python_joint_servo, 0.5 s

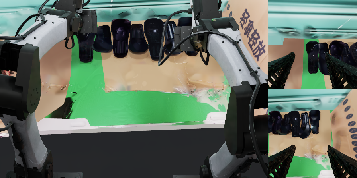R joints 9 87 68 -38 3 6, 386 -181 153, 55 3 -83, 3 -100 -1, 83. L joints -10 103 74 -19 -9 -12, 480 169 121, 67 3 -74, 7 -100 2, 82. Camera -237 -23 931, 51 1 -86, 3 -100 0
right.servo_j([0.149, 1.515, 1.187, -0.658, 0.056, 0.096])
right.gripper.move(0.083)
left.servo_j([-0.179, 1.803, 1.289, -0.331, -0.157, -0.203])
left.gripper.move(0.082)

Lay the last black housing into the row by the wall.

right.gripper.move(0.084)
left.servo_j([-0.126, 1.583, 1.199, -0.574, -0.090, -0.142])
